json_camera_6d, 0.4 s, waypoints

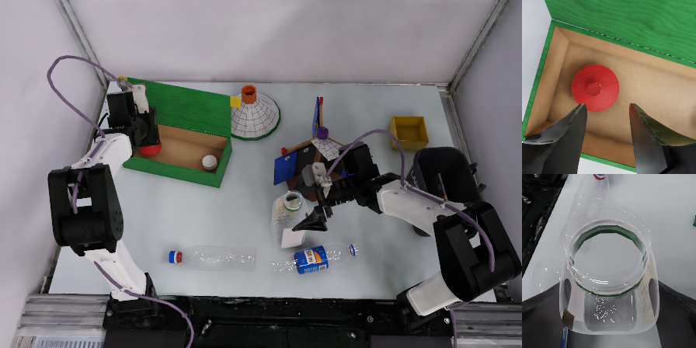R 77 91 932, -94 29 16, -18 -85 50, 77. L -313 -111 1086, -2 -30 95, 100 -6 0, 37. Camera 983, -1 -51 -86
{"right": {"position": [0.077, 0.091, 0.932], "rotation": [-0.278, -0.446, -0.851, -0.178, -0.846, 0.502], "gripper": 0.077}, "left": {"position": [-0.313, -0.111, 1.086], "rotation": [-0.057, -0.953, -0.298, 0.998, -0.059, -0.002], "gripper": 0.037}}

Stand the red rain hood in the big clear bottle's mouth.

{"right": {"position": [0.077, 0.091, 0.932], "rotation": [-0.278, -0.453, -0.847, -0.178, -0.843, 0.508], "gripper": 0.038}, "left": {"position": [-0.327, -0.115, 1.083], "rotation": [-0.086, -0.950, -0.300, 0.992, -0.110, 0.062], "gripper": 0.036}}
